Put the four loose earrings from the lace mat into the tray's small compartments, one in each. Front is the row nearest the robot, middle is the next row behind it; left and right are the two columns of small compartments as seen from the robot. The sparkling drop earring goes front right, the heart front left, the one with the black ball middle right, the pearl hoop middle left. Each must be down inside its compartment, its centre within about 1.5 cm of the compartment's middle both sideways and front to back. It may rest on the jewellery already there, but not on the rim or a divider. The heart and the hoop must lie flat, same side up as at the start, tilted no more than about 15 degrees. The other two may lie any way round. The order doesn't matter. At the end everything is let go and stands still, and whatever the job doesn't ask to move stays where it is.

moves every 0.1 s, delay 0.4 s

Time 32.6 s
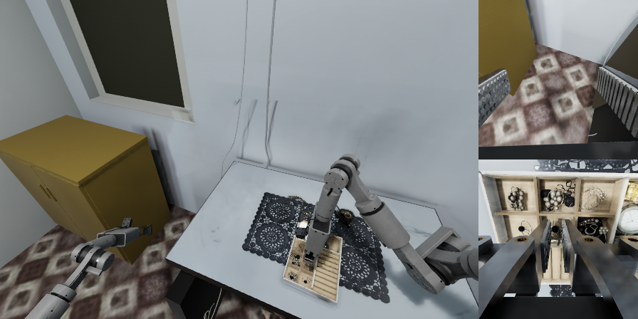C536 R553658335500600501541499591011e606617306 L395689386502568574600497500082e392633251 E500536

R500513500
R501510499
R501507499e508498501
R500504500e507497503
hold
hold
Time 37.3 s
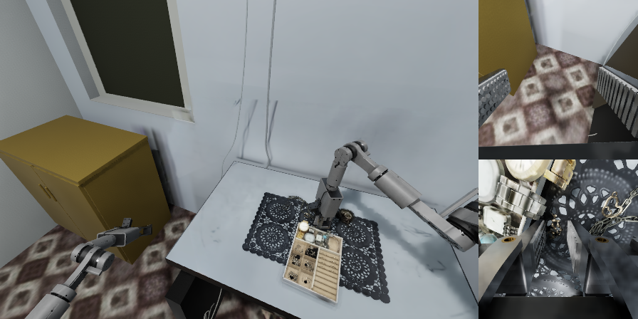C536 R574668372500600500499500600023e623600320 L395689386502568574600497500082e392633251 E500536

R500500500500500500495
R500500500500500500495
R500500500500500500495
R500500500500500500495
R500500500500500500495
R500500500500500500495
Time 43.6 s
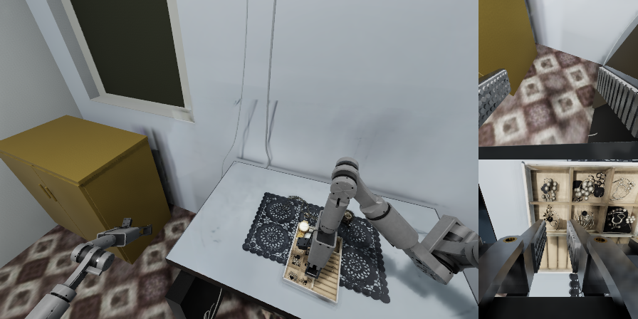C536 R552654327500600501540499591022e610612311 L395689386502568574600497500082e392633251 E500536

R517499556503496499500
R517500556502496498500
R516499556501496499500
R516503551502497499500
R514508545
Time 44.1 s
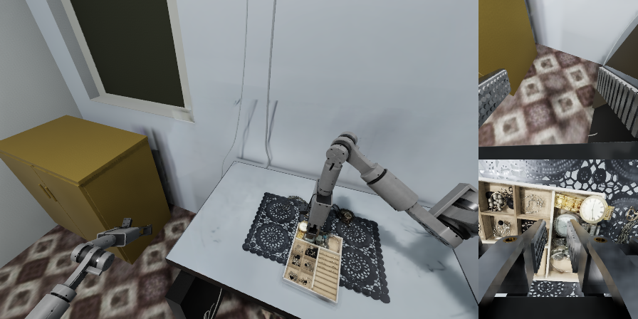C536 R560653358501600505531495595022e618598323 L395689386502568574600497500082e392633251 E500536

R508516525
R502523507500500500500
R500521500
R500516498
R500508499
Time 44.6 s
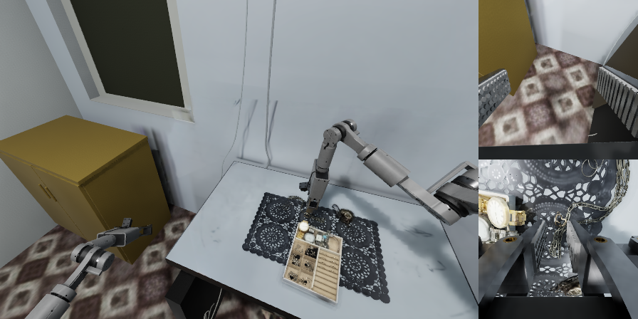C536 R568657387503600509526490596022e617590329 L394689386502568574600497500082e392633251 E500536

R500502499
hold
hold
R500503502500500500508
R499506503500500500508
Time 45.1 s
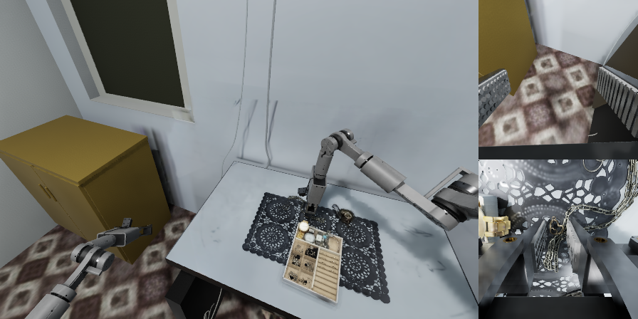C536 R567664386502600508525491596022e616592328 L395689386502568574600497500082e392633251 E500536

R499508501500500500506
R500509500
R500508500
R500507499
R500503500
hold
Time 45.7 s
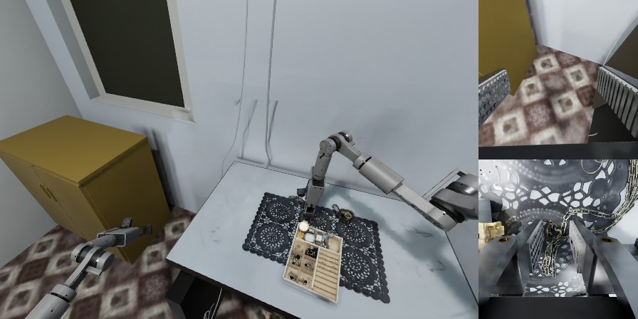C536 R567666387502600509525491596027e615593328 L395689386502568574600497500082e392633251 E500536

hold
hold
R500500500501499500495
R500500500500499500495
R500500499500500499495
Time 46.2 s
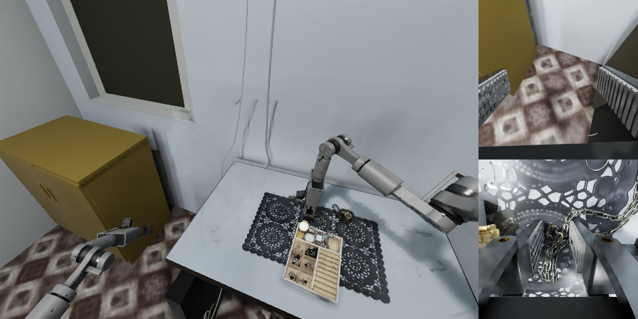C536 R567668387502600509525491596027e615594327 L395689386502568574600497500082e392633251 E500536

R500500500501500499495
R500500500500500500495
R500500500500500500495
R500500500500500500495
R500500500500500500495
R500500500500500500495
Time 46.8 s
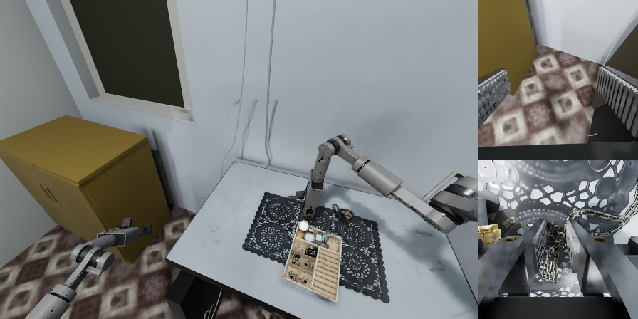C536 R567668387502600509524491597019e615594327 L395689386502568574600497500082e392633251 E500536

R500500500500500500495
R500500500500500500495
R500500500500500500509
hold
hold
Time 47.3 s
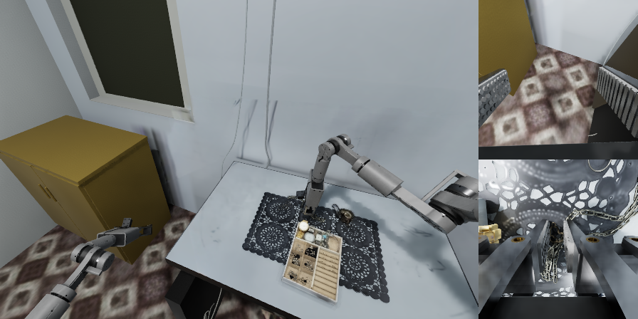C536 R567668387502600509524491597015e615594327 L395689386502568574600497500082e392633251 E500536

hold
R501493501
R501487502
R500485502
R500484502
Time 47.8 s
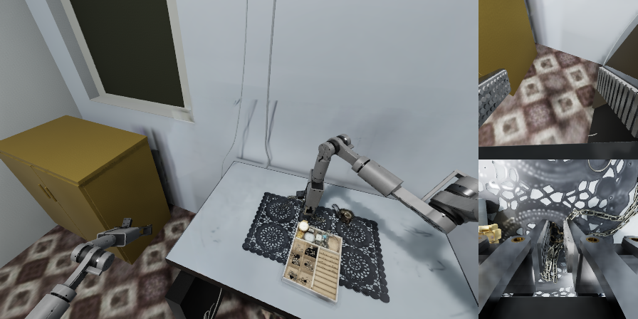C536 R567668387502600509524490597015e615593327 L395689386502568574600497500082e392633251 E500536

R500491501
R500497501
hold
hold
R500493500
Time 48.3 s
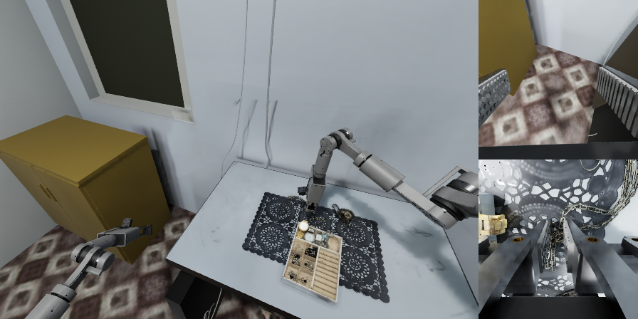C536 R568663387503600509524491597015e615591329 L395689386502568574600497500082e392633251 E500536

R500487500
R496477492500501500500
R492470484499502501500
R484480469499502501500
R478493456499503501500
R476499450498503501500
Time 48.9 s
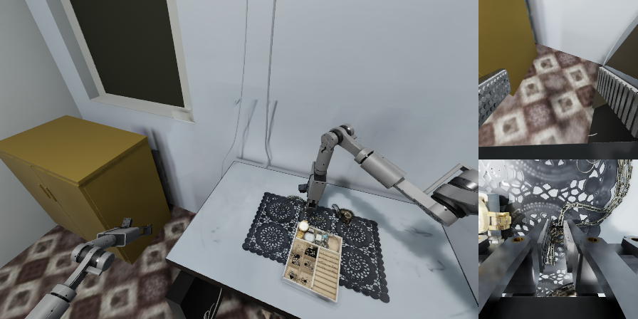C536 R568659386503600508525491596015e616590329 L395689386502568574600497500082e392633251 E500536

R476498450498504501500
R476498451498504502500
R476498451498504502500
R476498450498504501500
R475497450499503501500
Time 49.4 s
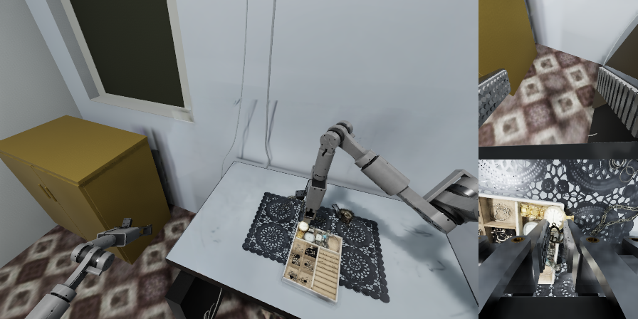C536 R559651366502600506532494595015e614595326 L395689386502568574600497500082e392633251 E500536

R476499452499503501500
R477502455499502501500
R485513472
R493523488
R500521495
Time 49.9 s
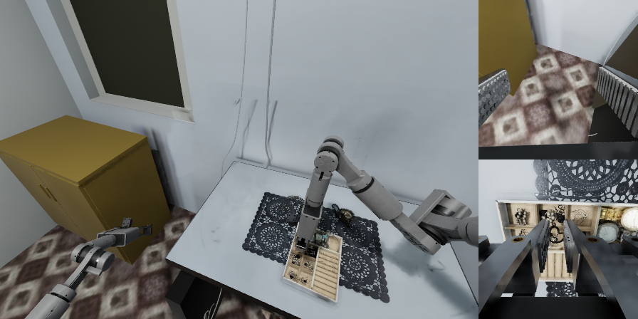C536 R545650336500600502541498591015e606605319 L395689386502568574600497500082e392633251 E500536

R500516498
R500508500
Re504497503
Re504497503
hold
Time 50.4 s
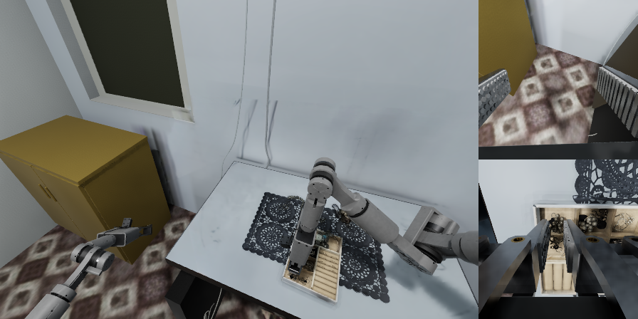C536 R541657328500600502541498591015e602611313 L394689386502568574600497500082e392633251 E500536

hold
hold
R499503501499501500500
R498507501
R499511501
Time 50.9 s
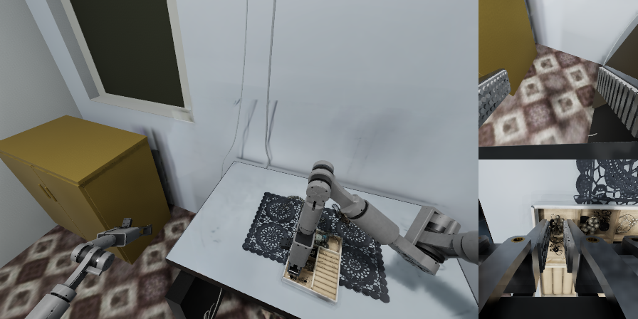C536 R541659328500600502541498591015e603611313 L394689386502568574600497500082e392633251 E500536

R500513500
R500511499
R500508499
R500504500e504497503
Re504496504
hold
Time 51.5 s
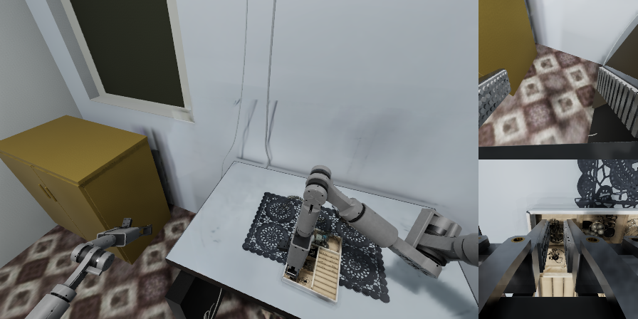C536 R540664328500600501542499591015e604611312 L395689386502568574600497500082e392633251 E500536

hold
hold
R501500500500500500514
R501500500500500500508
R500500500500500500505
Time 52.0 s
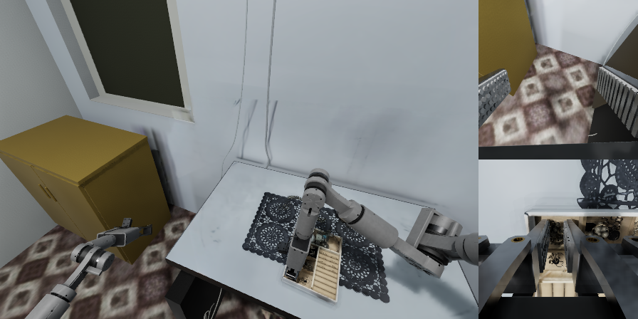C536 R540665328500600501542499591015e605611312 L395689386502568574600497500082e392633251 E500536

hold
hold
hold
hold
hold
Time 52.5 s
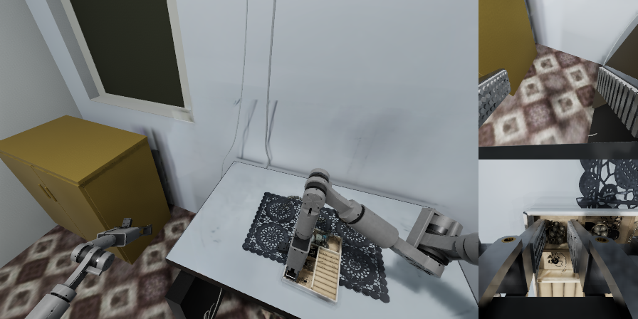C536 R540665328500600501542499591023e605611313 L394689386502568574600497500082e392633251 E500536

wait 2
R500495501
R501491502
R501482502
R502473501
R514471498
R526472495
R528478495e524489508
R526483495e525489507
R519489498
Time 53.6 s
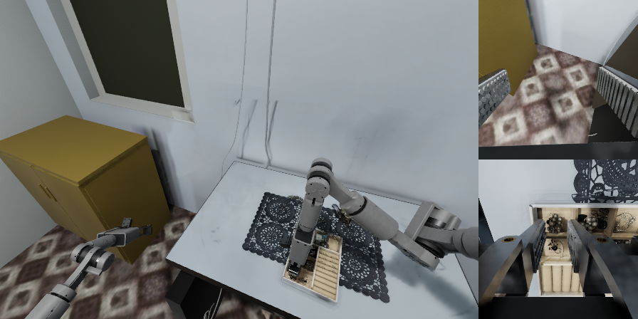C536 R542656328500600501542499591023e605608316 L394689386502568574600497500082e392633251 E500536

R511494499
R505497500
hold
hold
hold
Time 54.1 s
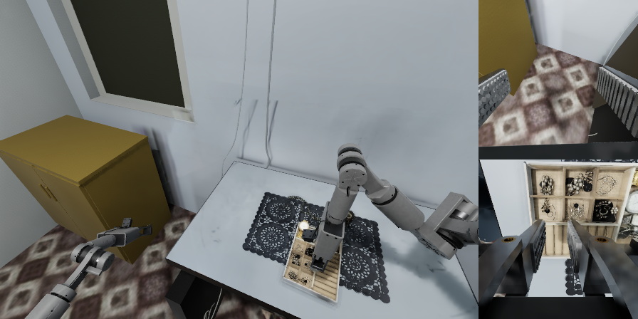C536 R555647326500600501542499591023e614604319 L395689386502568574600497500082e392633251 E500536

hold
hold
hold
hold
hold
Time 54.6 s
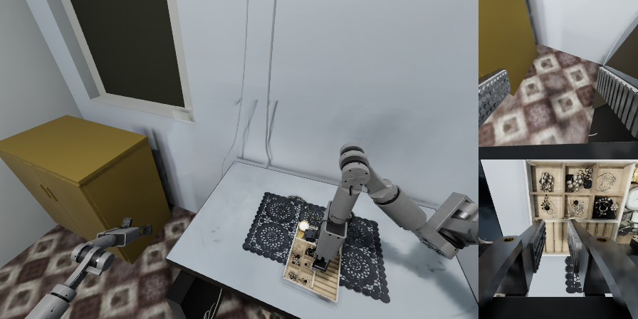C536 R555646325500600501542499591023e614604319 L395689386502568574600497500082e392633251 E500536

hold
hold
hold
hold
hold
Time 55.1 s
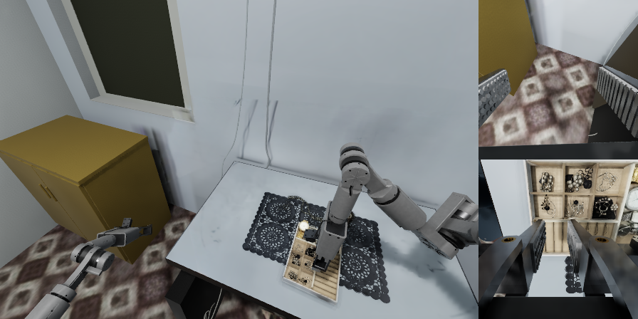C536 R555646325500600501542499591023e614604319 L395689386502568574600497500082e392633251 E500536

done
